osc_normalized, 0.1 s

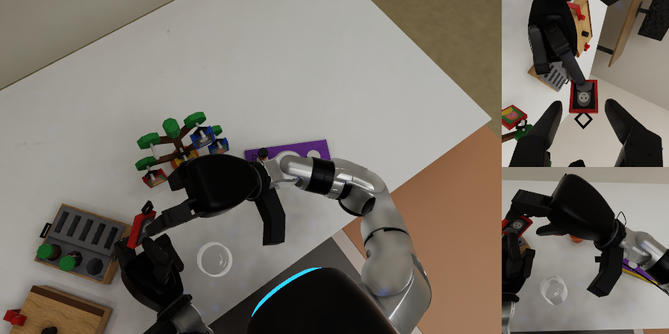R 270 95 229, 26 87 -42, -20 48 85, 54, tips -4 66 147, -1 135 144, -47 55 75. L 278 136 193, 39 -52 76, 85 53 -8, 10, tips 10 92 132, 11 122 131, 55 59 66. Camera 116 21 765, 28 -17 -95, -54 -84 -1

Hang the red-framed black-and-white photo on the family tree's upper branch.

[0.000, 0.002, -0.002, 0.000, 0.000, 0.000, -0.28, 0.000, 0.000, 0.000, 0.000, 0.000, 0.000, 0.000, 0.000, 0.000, 0.000, 0.000, 0.000, 0.000, 0.000, 0.000, 0.93, 0.000, 0.000, 0.000, 0.000, 0.000, 0.000, 0.000, 0.000, 0.000]
